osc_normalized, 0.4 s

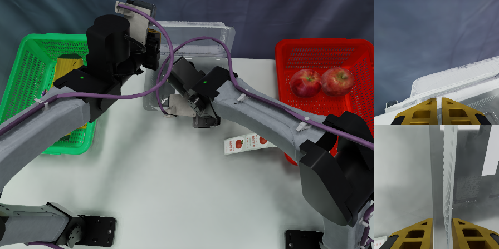R 323 -6 57, 26 -1 -97, 97 1 26, 13. L 447 129 218, 86 -27 -42, -30 -95 0, 0. Camera 55 1 725, 32 6 -95, 6 -100 -4

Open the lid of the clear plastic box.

[-0.039, 0.000, 0.000, 0.000, 0.000, 0.000, 0.81, -0.018, 0.013, 0.006, -0.001, -0.007, 0.000, 1.00]
